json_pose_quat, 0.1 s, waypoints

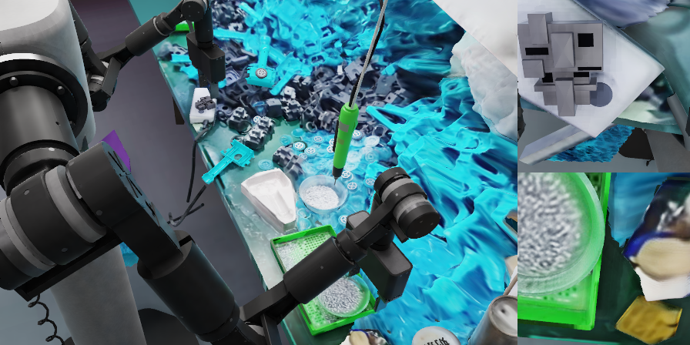R 480 -427 124, 0 1 -100, 2 -100 -1, 80. L 456 329 106, 1 0 -100, 13 -99 0, 56. Camera 28 -897 1026, 31 65 -69, 90 -43 0
{"right": {"position": [0.480, -0.427, 0.124], "rotation": [0.004, -1.000, -0.010, -0.001], "gripper": 0.080}, "left": {"position": [0.456, 0.329, 0.106], "rotation": [0.000, 0.998, 0.063, 0.005], "gripper": 0.056}}

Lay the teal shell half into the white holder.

{"right": {"position": [0.480, -0.427, 0.125], "rotation": [0.003, -1.000, -0.010, -0.002]}, "left": {"position": [0.440, 0.248, 0.086], "rotation": [0.002, 0.993, 0.116, -0.019], "gripper": 0.057}}
